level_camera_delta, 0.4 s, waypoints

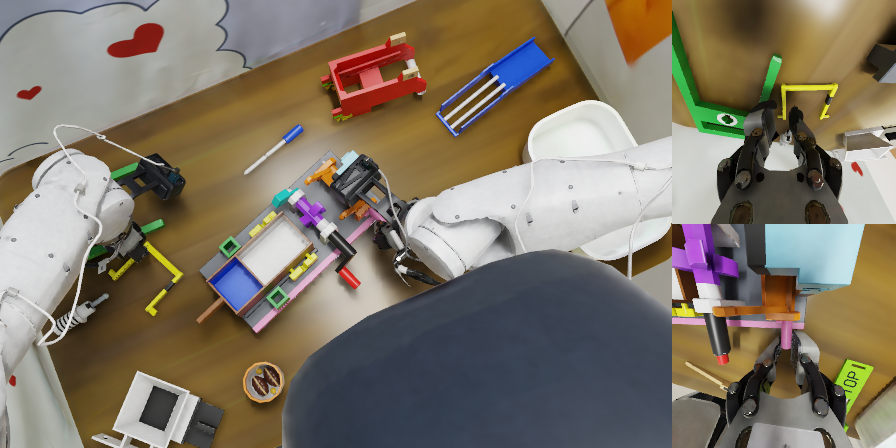R 76 967 217, -30 92 27, 69 2 72, 13. L -321 979 180, -6 100 -6, 74 1 -67, 16. Camera 1030, 0 98 21, 100 0 0

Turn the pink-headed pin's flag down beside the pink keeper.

R501501501503500498515 L500500500500500500499
